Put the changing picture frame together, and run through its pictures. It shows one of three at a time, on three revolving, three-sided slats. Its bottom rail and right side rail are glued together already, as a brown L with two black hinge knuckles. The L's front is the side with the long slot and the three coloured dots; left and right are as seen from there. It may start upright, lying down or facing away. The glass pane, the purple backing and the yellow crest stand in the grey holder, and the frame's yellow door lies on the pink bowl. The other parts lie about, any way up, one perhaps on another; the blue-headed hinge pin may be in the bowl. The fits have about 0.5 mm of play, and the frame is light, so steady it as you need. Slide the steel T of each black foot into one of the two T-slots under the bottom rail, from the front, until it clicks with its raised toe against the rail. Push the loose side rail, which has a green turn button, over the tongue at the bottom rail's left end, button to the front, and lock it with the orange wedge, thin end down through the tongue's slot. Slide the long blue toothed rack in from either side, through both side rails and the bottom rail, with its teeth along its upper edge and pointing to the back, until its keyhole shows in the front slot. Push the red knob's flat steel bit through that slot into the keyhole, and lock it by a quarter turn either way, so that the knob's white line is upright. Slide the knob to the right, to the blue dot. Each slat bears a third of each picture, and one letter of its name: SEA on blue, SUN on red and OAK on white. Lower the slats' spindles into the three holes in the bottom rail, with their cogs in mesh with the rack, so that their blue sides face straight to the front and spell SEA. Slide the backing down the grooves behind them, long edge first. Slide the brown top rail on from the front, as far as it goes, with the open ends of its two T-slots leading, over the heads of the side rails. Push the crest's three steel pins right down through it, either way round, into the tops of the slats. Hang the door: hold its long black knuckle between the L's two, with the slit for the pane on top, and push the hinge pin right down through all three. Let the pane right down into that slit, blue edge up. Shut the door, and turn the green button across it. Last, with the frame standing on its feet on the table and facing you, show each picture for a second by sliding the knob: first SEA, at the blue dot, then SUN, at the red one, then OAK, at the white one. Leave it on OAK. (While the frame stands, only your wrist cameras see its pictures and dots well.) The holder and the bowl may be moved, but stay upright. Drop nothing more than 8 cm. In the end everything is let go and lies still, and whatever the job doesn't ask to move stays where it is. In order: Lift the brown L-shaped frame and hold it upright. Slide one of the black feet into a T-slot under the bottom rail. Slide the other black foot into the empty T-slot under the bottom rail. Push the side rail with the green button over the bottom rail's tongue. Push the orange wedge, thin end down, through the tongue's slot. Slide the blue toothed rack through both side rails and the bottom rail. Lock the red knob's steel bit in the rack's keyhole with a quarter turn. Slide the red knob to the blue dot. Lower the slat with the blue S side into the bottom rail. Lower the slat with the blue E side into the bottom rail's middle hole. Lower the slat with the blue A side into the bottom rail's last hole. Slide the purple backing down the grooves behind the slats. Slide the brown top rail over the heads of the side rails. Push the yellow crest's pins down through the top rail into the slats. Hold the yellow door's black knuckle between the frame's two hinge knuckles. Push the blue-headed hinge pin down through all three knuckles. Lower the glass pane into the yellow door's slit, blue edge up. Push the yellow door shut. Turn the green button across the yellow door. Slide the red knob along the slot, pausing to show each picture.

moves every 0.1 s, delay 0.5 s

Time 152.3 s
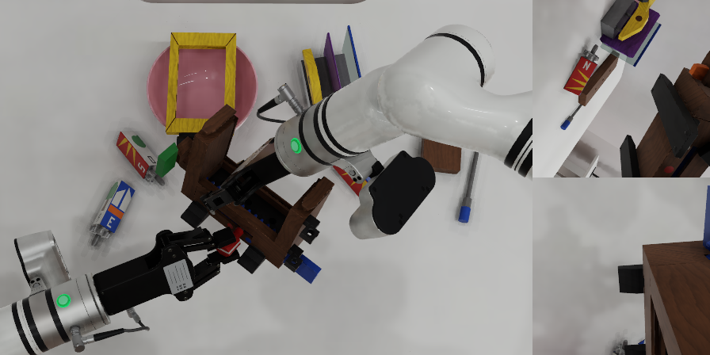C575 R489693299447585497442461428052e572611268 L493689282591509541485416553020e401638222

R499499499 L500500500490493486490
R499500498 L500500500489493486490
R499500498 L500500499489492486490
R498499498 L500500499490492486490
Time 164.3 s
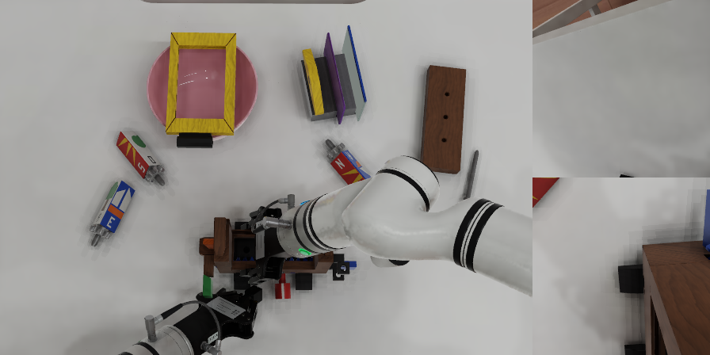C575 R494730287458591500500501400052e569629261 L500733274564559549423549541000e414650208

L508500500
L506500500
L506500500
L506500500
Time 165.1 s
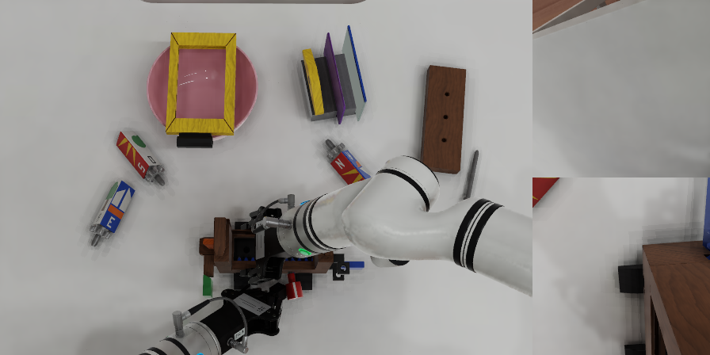C575 R494730287458591500500501400052e569629261 L508733275565558549424550541000e420652208

L502499500
L502499500
hold
hold
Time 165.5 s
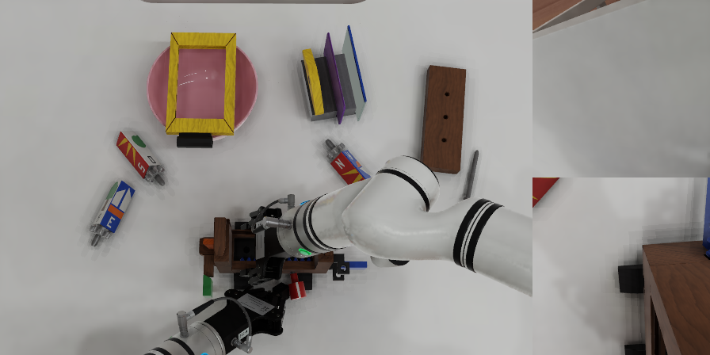C575 R494730287458591500500501400052e569629261 L509734275565559549424550541000e420653207

hold
L495497498
L488496497
L480490490
L474487484
L474486476495500499540
L476487470491501497540
R500501499500500500514 L476477464487502495537
R500501499500500500511 L475467460485503494517
R500501499500500500510 L487452486490502497506
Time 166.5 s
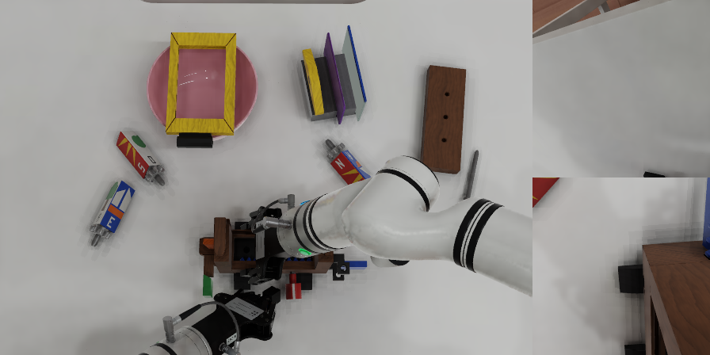C575 R494730287458591500500501400052e569629261 L504730273565558549424550541000e415650205

L498442512495500501500
L505434531497496501500
L502439533496496503500e498497523
R504493500 L491451542492491507500e500497549
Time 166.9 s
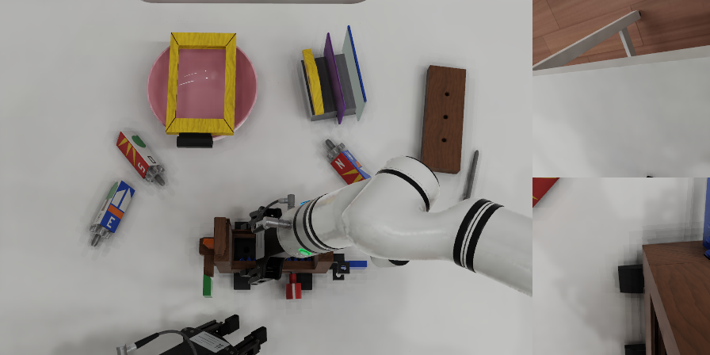C575 R494730287458591501500501400056e569629261 L495722260569560539428561534042e402641203

R507486500 L478462548489486512500
R512478502 L468478548486483515500
R514473502 L465488545484482515500
R516471502 L460497545483480515500
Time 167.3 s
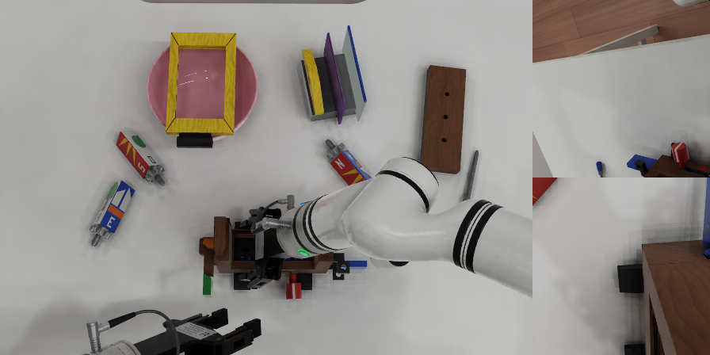C575 R494730287458591501500501400061e569628261 L495699264569564534428565524045e396634206

R516471503 L459498545483480515500
R513477502 L459502544483479515500e525464551
R509483502 L459505545484478516500e531466546
R504491501 L464523542490479516500
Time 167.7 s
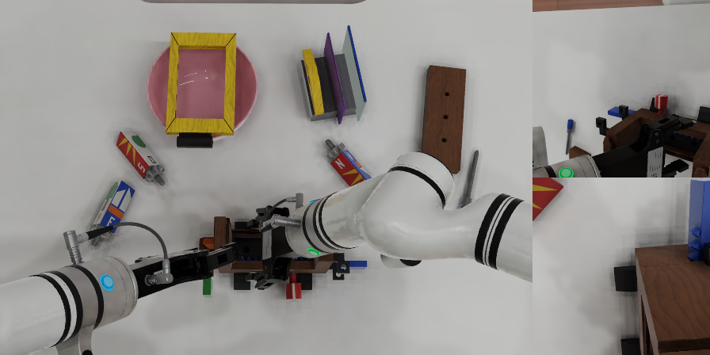C575 R497724286458591500500500400061e574625262 L486687281550580532416555495045e399630230

R502496502 L471540538495480514500
R500498501 L483549523501487511500
R500498502 L491548515506492508500
R500499502 L498537506505497505500
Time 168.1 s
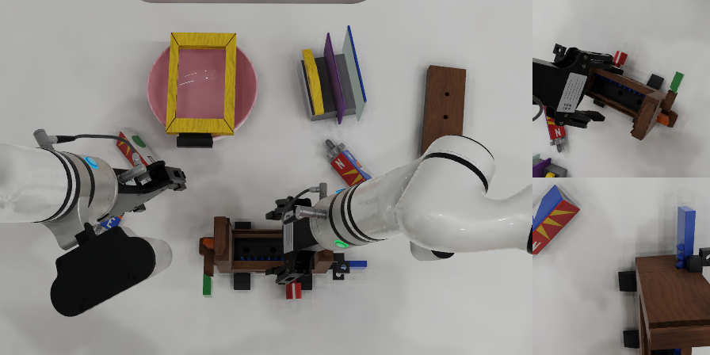C575 R503714286458591500500501400061e581618263 L470688298524595520414531459045e408620252

R501499502 L497526503504498503500
L498512503503499501500
L497504500
L498499501
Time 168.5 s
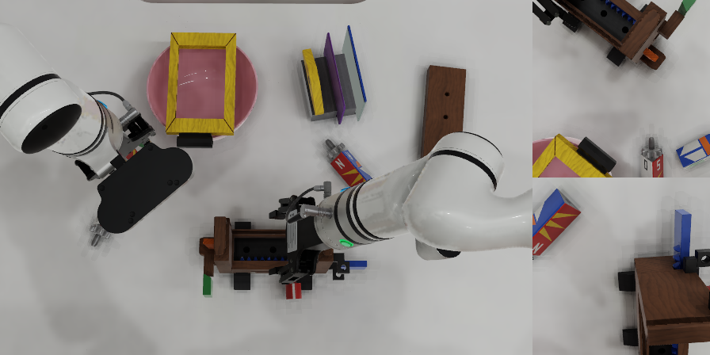C575 R504713286458591500500500400061e582617263 L461703311502598521423515438045e420619260

L498499501
L497499501
L497500501
L497500501
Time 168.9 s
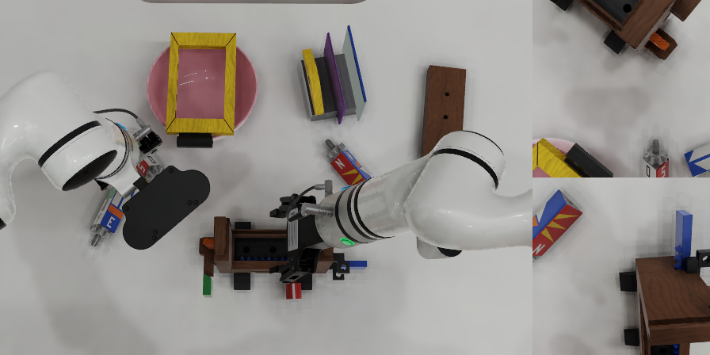C575 R504713287458591500500501400061e582617263 L460713312498597525423515438045e422625258

hold
hold
hold
hold
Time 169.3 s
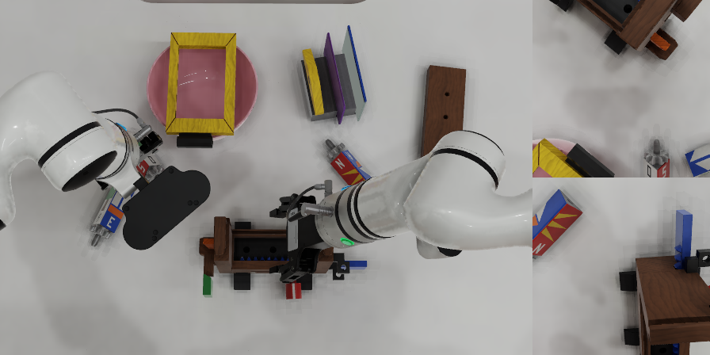C575 R504713287458591500500501400061e582617263 L460713312498597525423515438045e422625258

L502511500
L505522500
L508533497
L508533498
L506529498
L505520499
